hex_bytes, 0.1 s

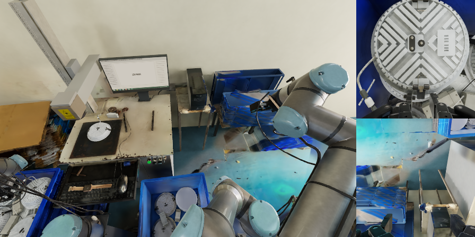R 356 497 460, -2 88 48, -100 0 -5, 87. L -964 952 243, 0 100 0, 18 0 -98, 30. Camera 928, -2 76 65, 100 2 0

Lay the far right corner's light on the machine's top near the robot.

80080080080080080000C80880080B800800800A90
